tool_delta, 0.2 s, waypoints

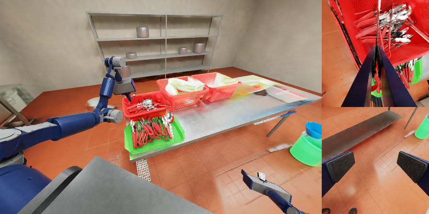R 564 747 274, 29 67 68, 92 0 -39, 86. L -241 430 683, 14 96 26, 99 -16 5, 4. Base. Head 22 36. Camera 637, -1 59 80, 100 1 0

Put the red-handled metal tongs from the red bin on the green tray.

R500500500 L498508499500502500496 B500500500 E500500
